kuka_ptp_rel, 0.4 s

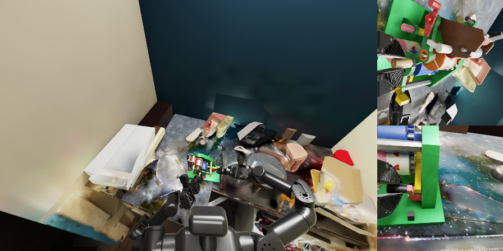R joints -113 -66 129 -105 -157 24 -11, 497 -167 88, 39 62 -68, -13 -69 -71, 14. L joints -13 30 -35 -143 84 27 65, 423 -6 155, 80 -41 -43, -17 -85 50, 16. Camera -75 76 1192, 70 -1 -71, -2 -100 0

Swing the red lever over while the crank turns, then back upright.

R: PTP_REL {A1 -0.09, A2 0.96, A3 -0.41, A4 -0.61, A5 -1.11, A6 -1.12, A7 -0.89}
R: GRIP(0.0)
L: GRIP(0.0)
